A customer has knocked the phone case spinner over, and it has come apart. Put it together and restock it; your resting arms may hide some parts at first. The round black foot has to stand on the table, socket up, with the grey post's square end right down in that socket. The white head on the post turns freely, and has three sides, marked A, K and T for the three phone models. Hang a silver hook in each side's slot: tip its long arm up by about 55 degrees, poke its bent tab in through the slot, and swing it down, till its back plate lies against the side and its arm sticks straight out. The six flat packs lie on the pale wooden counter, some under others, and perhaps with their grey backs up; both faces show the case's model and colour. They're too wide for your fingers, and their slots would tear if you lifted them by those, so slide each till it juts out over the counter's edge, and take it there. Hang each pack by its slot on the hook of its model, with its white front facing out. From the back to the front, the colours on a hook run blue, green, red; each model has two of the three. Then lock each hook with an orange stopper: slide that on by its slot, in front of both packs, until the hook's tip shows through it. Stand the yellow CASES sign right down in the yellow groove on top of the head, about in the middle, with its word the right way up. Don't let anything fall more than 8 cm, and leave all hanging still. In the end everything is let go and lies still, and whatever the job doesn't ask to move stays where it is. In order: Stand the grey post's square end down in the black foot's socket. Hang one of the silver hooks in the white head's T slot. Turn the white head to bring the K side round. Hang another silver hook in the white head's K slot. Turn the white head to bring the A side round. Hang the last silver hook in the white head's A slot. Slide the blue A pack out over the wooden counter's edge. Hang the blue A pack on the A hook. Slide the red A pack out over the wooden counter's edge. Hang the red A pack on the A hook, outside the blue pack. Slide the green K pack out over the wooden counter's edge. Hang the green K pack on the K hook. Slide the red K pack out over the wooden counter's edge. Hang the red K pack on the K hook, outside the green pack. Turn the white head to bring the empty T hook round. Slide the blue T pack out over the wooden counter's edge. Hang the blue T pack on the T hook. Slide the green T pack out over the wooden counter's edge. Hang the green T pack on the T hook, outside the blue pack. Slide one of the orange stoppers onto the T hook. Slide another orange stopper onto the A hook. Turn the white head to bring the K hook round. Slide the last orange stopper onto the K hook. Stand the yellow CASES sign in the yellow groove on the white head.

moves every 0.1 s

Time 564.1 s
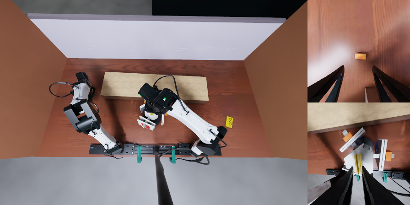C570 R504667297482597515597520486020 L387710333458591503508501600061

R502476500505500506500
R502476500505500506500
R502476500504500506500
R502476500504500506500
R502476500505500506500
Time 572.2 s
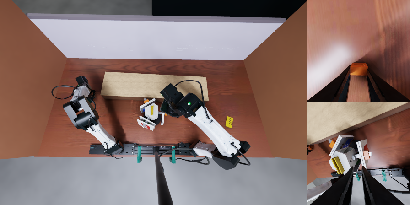C570 R524666296476595518590529468020 L382723334461592505515501599031

R533497498499512508500 L500489501
R540500498498514507500 L500485501
R531496498500510507500 L499485503
R529497497500510507500 L503480501502503501490
R532500497499510506500 L506475499503505502490
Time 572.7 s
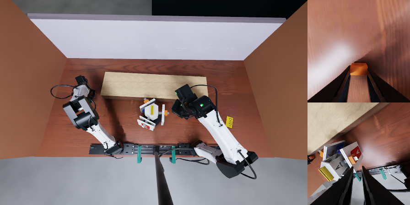C570 R538670295476596517582529451020 L383722334462592503515503599031

R538502497499511506500 L510470496503506502490
R529498497500508506500 L510470495502507502490
R529499496500507506500 L517476490501510501490
R532501495500508505500 L524482484499513500490
R537504495499510505500 L529484481499516500490
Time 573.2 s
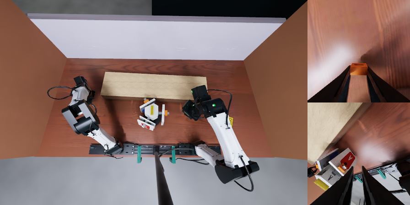C570 R553675295475596516571529436020 L386715329462592506522502598031

R528500495500506504500 L524483490501515501490
R527500495500506505500 L526483491501516501490
R531501495500507505500 L529486488501517501490
R537504495500509504500 L533486484500519501490
R527501496501506504500 L526486488501517501490
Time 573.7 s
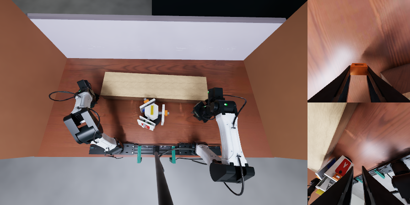C570 R568680294474596514558527423020 L396712323464592512538503592031

R526501496501505504500 L526487489501517501490
R530503497500507504500 L528489487501518501490
R536507497498509504500 L533489484500519501490
R527504497499506503500 L527489488501516501490
R527504498500506503500 L527489488501517501490
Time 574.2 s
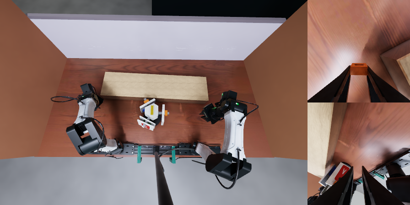C570 R582684293473595513546525415020 L405708318466592518554503584031

R531504498500508503500 L529491484500518501490
R537507498498510503500 L533490482500519501490
R527504498499507502500 L527492485500516500490
R529503500500507502500 L528493484499516500490
R534503501501509501500 L530495482499518500490
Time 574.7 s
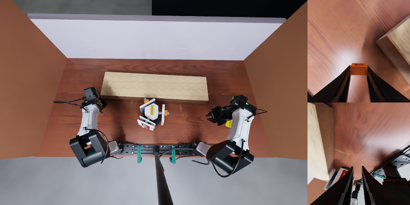C570 R594690290469595510532520407020 L414705313469592524568503573031

R542506501500511501500 L534494479499520500490
R534500504502508499500 L527494484500516500490
R537498505502508498500 L527495484499516500490
R542497506502509497500 L530497481498517500490
R549501505501512497500 L533496478499519500490
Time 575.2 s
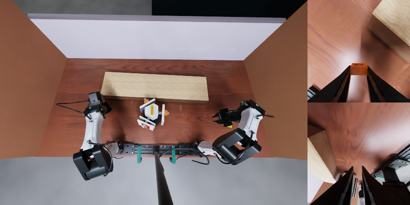C570 R607696289466593510517516403020 L424702306474592528581504559031

R540499505501509497500 L526496484500516500490
R541499504500509497500 L526497484499516500490
R545499504500510496500 L529498481498517500490
R551502502499513497500 L533497478499519500490
R541499502499510496500 L525497483500515500490
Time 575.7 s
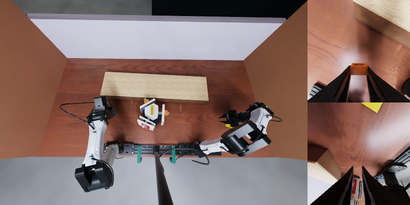C570 R621701289464593510503512401020 L434699300480592532590505543031

R542499502499511496500 L525498483500515499490
R546500503498512496500 L528500480498516499490
R552503501497515497500 L531499478499518500490
R542501500498512498500 L524499484500515500490
R542500500498513497500 L524500483499515500490
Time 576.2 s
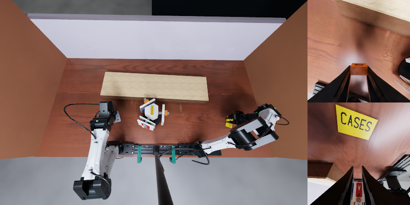C570 R635707289464593510490507401020 L443696294486593535597505525031

R546500500497513497500 L527500479498516500490
R550502498496515498500 L530498477499517500490
R540500497497513498500 L522499483500513499490
R537499497497512498500 L523498482500513499490
R539498498497512498500 L529497477499516500490
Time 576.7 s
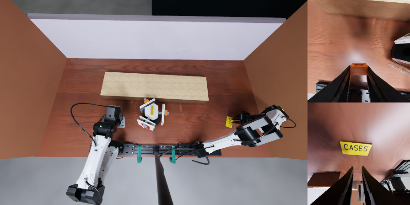C570 R649711289464593510476501403020 L454695286494594534600505503031

R538499499497511497500 L528496479500515500490
R527497497498509497500 L527492481501514500490
R516492497499506497500 L528490480502514500490
R512488498500504496500 L526488483503512499490
R512489498500503496500 L527486484503511498490
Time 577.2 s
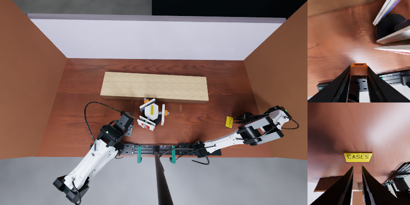C570 R654713289464593510470498405020 L467693277502595531597506476031

R512489498500503496500 L529485482503512498490
R512489498500503496500 L526486484503511498490
R511489498500503497500 L525488484502510498490
R511489499501502497500 L524489484502510498490
R511490499501502497500 L523489485502510498490
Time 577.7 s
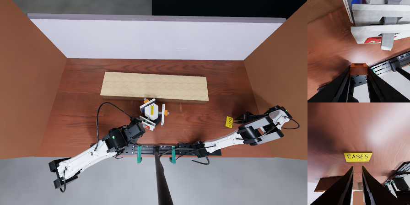C570 R654713289464593509470498405020 L479689268510595530589505456031

R511490499501502497500 L513492492502505498490
R511490498501502497500 L511492495502504498490
R511490499501502496500 L512491496503505498490
R511490499501502496500 L512490497503505498490
R511490498501502496500 L510490502503503497490
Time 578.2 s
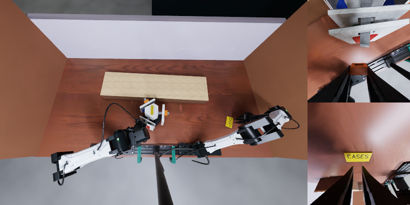C570 R654713289464593509470498405020 L484688266512595529586505449031

R511490498501502496500 L508490506503501496490
R511490499501502496500 L508490507503501496490
R511490499501502496500 L507491506503501496490
R511490498501502496500 L506492506503502497490
R511490498501502496500 L507491507503502496490
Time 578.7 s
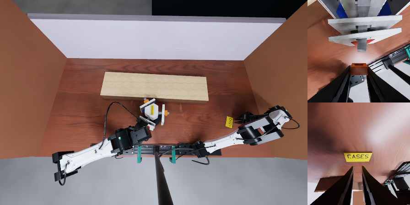C570 R654713289464593509470498405020 L486687267513595530586504450031

R511490499501502496500 L507491507503502496490
R511490498501502496500 L506491505502502496490
R511490498501502496500 L504493503502502497490
R511490499501502496500 L504494501501502497490
R511490499501502496500 L504494501501502497490
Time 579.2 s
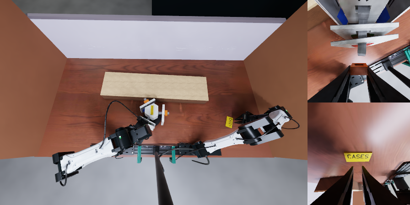C570 R654713289464593509470498405020 L487686269513594530586504450031

R511490498501502496500 L504494501501502497490
R511490498501502496500 L503494500502502497490
R511490498501502496500 L503494500502502497490
R511490498501502496500 L503494500502502497490
R511490498501502496500 L503494501502502497490
R509491499501502497500 L503494501502502497490
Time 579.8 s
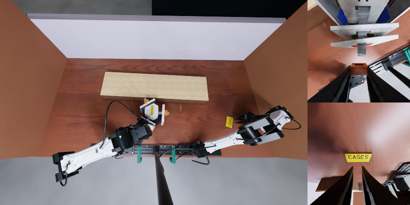C570 R656712289466593510469499405020 L487686269513594530586504450031

R506493499 L503494501502502497490
R502495500 L503494500502502497490
R501496500 L503494500502502497490
R501496500 L503494500502502497490
R501496500 L503494501502502497490
R501496500 L503494501502502497490
R501497500 L503495501502502497490
R501496500 L502495500501502497490
R501497500 L502495500501502497490
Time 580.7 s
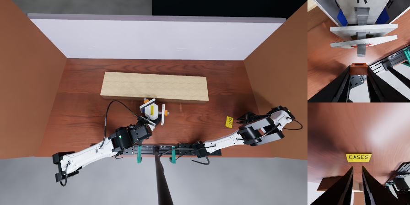C570 R657712289466593511468499405020 L487686269514594530586504449031

R501497500 L502495500501502497490
R501497500 L502495500501501497490
R501497500 L502495500501501497490
R501497500 L502495500501501497490
R501497500 L502495500501501497490
R501497500 L502495500501501497490
R501498500 L502495500501501497490
R501498501 L502496500
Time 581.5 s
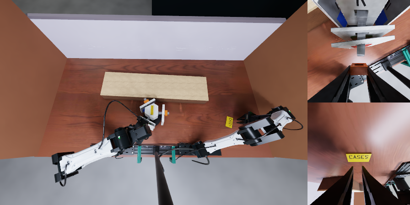C570 R657711289466594511468499405020 L488685269515594531586503449031

R500498501 L502498500
hold
hold
hold
L501501501499501501490
L503501503499501502490
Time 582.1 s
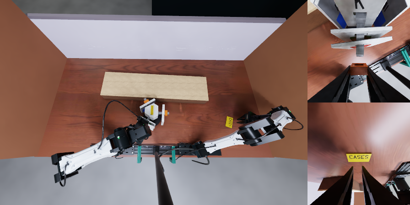C570 R657711289467594511468499405020 L488685269516594531586502448031

L504501505498501503490
L505501505497501503490
L504501505497501502490
L504500504
L503500502
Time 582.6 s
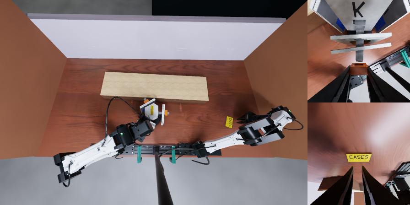C570 R657711289467594511468499405020 L490684271515595529585502448031

L502501500
L501500500
L500499500500500500490
hold
hold
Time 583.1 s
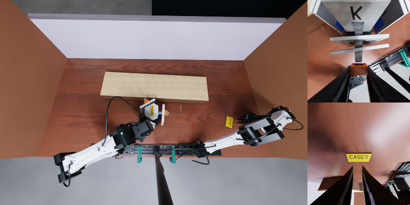C570 R657711289467594511468499405020 L490684271515595529585502447031

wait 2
L500503501
L500504503498500502490
L501505504
L503505505
L505503505
L505501506500500500490
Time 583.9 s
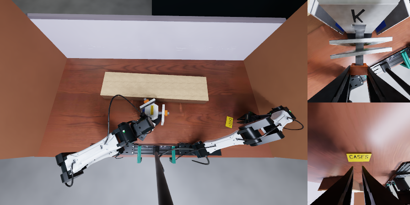C570 R657711289467594511468500405020 L491685273514595527585502448031

L505501506
L505501506
L503501504
L502501502
L501499501500501499490
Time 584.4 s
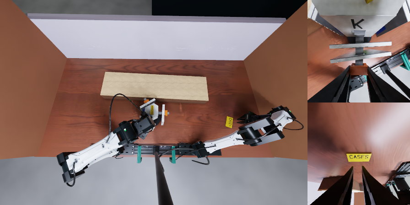C570 R657711289467594511468500405020 L492685275514595528585502448032

L501498501
L501498501
L501498500
hold
hold
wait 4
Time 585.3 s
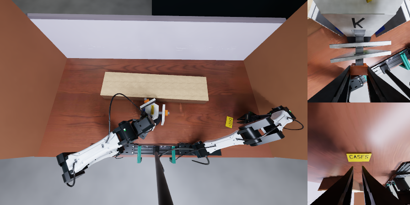C570 R657711289467594511468500405020 L492685275515595528585502447032

hold
hold
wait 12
L502502502
L503503504
L504504506
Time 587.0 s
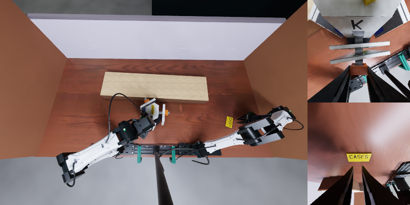C570 R657711289467594511468500405020 L493684275517594528585501447032

L504505507
L504505507
L504504507
L503503505
L503504505
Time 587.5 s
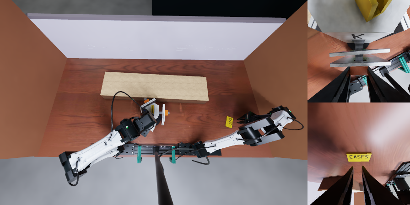C570 R657711289467594511468500405020 L495685278517594528585501447032

L503504505
L502504504
L501503502
L500502501500500501490
L499501500
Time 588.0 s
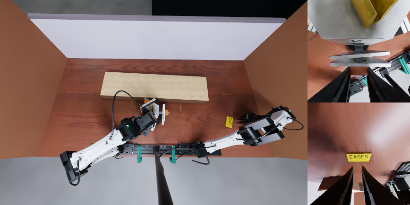C570 R657711289467594511468500405020 L495685279517594528585501447032

hold
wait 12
R500500499500500500540
R501500500500500500540
R500500500500500500540
R501500500500500500539
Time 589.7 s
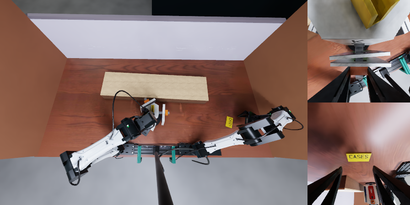C570 R657711289467594511468499405080 L495685279516594529585501447032

R501500500500500500527
R501500500500500500508
hold
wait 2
R496503503501499498500
R491507505501499496500
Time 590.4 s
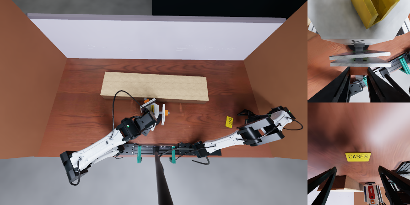C570 R656712288467594511468500405097 L495685279516594529585501447032

R488515504501500497500
R488518504
R491515503
R492514503
R495513504
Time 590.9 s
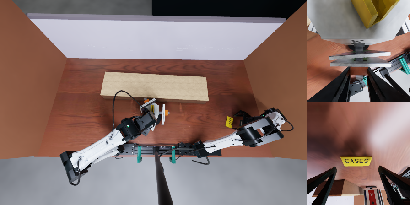C570 R653718288469594511467501406097 L495685279516594529585501447032

R495512504
R495511504
R495510504
R495508504
R496505504
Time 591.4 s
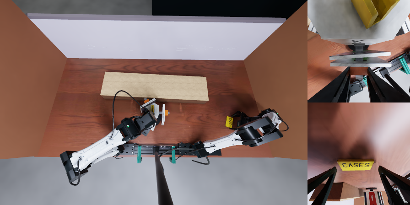C570 R651721288468594511467500406097 L495685279516594529585501447032

R498503504
R500505503
R501508502499500501500
R501510500499501502500
R502511501
R502511501
R502511501
R501511501
R501511502
R501511502
R501511501
R501511501
R501511501
R501511501
R501510501
R501511502
R501511502
R501511502
R501510501
R501511501
R501511501
R501510501
R501511501
R501511501
R501511501
R501510501
R501510501
R501511502
R501511502
R501511502
R496516501498500504500
R493521501497500505500
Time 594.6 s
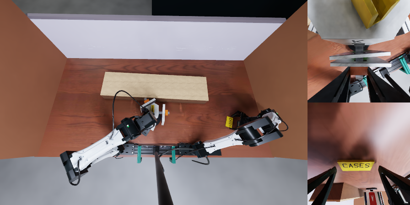C570 R652722288468594511467500406097 L495685279516594529585501447032

R491524501497500506500
R491522501497500505500
R492518501497500504500
R493516502498500504500
R500508501499500501500
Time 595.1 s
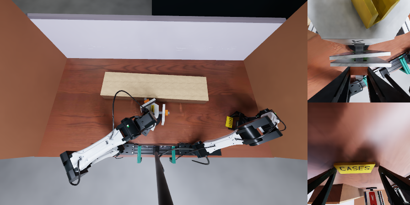C570 R650724288466594510467498406097 L495685279516594529585501447032

R506501501501501499500
R506501501
R506502502
R505502503
R505502503
R505502503
R505502503
R505502503
R504502503
R504502503
R504501503
R504501503
R503502502
R502502501
R502503501
R501502502
R501502502
R501502501
R502502501
R501502501
R501503501
R501502501
R501502501
R501502501
R501502501
R501502501
